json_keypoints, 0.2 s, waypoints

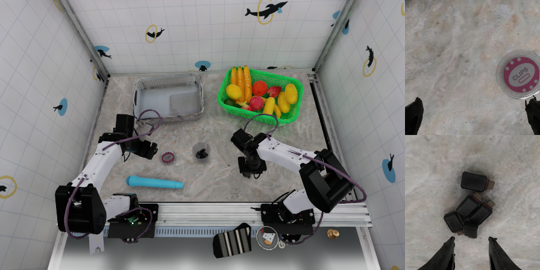R 165 -170 39, -1 -1 -100, 9 -100 1, 29. L 255 264 98, 37 -17 -91, -41 -91 0, 92. Camera -176 -29 971, 48 5 -87, 2 -100 -5
{"right": {"points": [166.3, -168.5, 159.1, 162.4, -145.1, 38.9, 166.7, -194.3, 39.3]}, "left": {"points": [211.3, 284.0, 208.2, 232.8, 212.9, 98.6, 278.1, 315.0, 98.2]}}

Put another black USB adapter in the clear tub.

{"right": {"points": [167.0, -168.9, 151.3, 163.6, -144.5, 31.3, 168.8, -193.3, 31.3]}, "left": {"points": [211.4, 284.0, 208.3, 232.8, 212.9, 98.7, 278.3, 315.2, 98.3]}}
